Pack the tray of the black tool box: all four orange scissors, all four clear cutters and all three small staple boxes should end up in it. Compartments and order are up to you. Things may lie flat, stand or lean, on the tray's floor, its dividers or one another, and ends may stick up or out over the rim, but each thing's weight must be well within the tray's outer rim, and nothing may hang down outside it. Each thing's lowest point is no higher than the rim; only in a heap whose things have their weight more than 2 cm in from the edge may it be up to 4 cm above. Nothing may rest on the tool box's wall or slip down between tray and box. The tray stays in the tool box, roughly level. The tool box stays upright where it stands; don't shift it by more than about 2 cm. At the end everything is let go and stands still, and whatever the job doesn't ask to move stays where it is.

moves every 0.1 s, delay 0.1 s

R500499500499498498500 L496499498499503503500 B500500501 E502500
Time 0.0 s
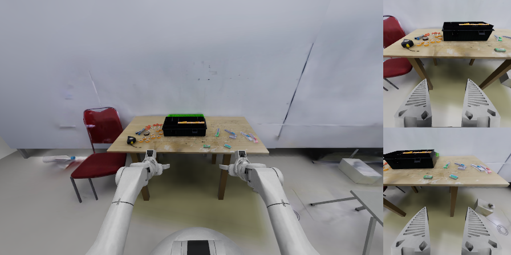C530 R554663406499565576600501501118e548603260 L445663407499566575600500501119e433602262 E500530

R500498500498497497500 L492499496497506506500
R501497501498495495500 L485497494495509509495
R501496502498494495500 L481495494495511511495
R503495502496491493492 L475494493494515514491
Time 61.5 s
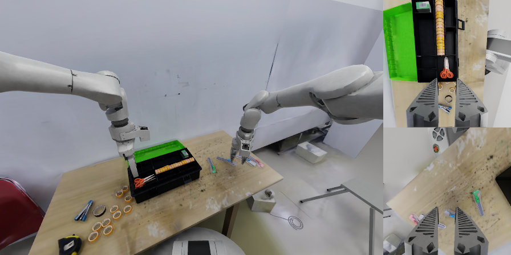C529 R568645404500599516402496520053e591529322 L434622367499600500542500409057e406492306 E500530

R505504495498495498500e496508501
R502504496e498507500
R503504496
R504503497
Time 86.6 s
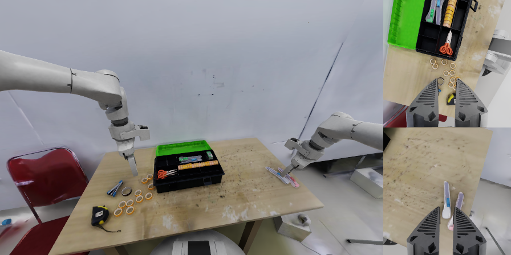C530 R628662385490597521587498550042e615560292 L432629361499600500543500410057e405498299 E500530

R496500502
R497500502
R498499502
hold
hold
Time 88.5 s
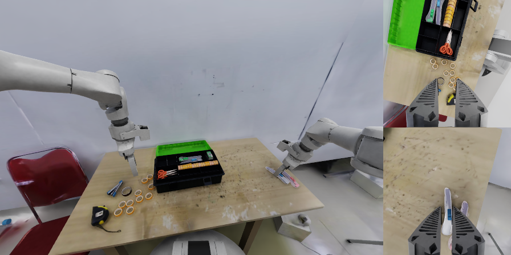C530 R623670392488597522586499551032e602565302 L432629361499600500543500410057e405498299 E500530

R503502498500500499494
R502501498500500499494
R503501497499501500494
R501501499499501500495
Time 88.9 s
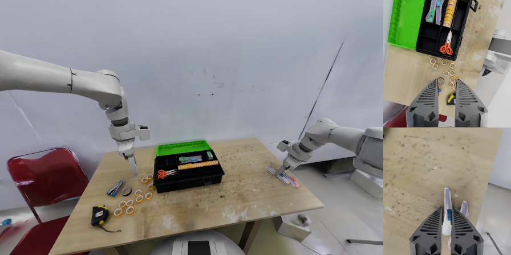C530 R624670392489597522586498551026e603565301 L432629361499600500543500410057e405498299 E500530

R500501501500500500495
R499495500500499500507
R500488500
R502476500
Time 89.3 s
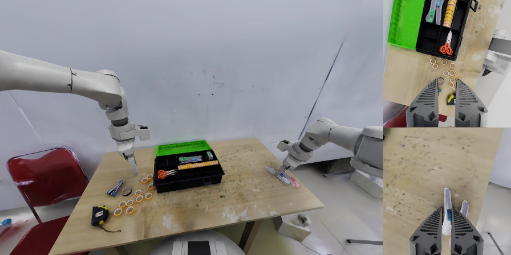C530 R623669391489597521586499552026e603564302 L432629361499600500543500410057e405498299 E500530

R502468501
R502472501
R502481501
R501491500
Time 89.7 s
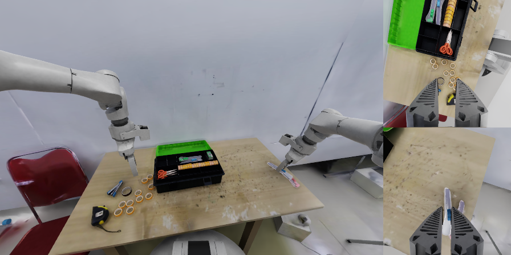C530 R624659392489597521586499552026e609559299 L432629361499600500543500410057e405498299 E500530

R501496500
R500499499
hold
hold
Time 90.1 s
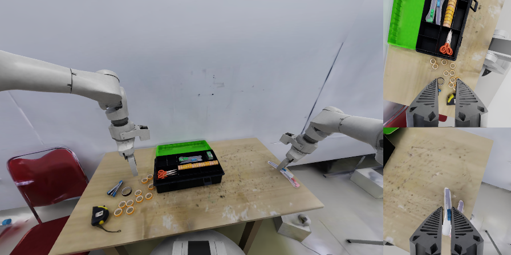C530 R624658392489597521586499552026e610558299 L432629361499600500543500410057e405498299 E500530

R493497500501498499500
R485495502501496499500
R467490503501492500500
R453485506501488499500
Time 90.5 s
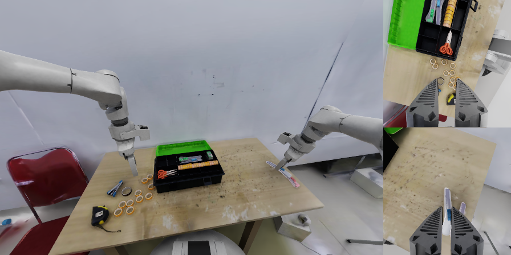C530 R620657392489597521583497555026e611558298 L432629361499600500543500410057e405498299 E500530

R440479508502484499500
R436478508502482498500
R434478508502482498500
R431477509503482499500
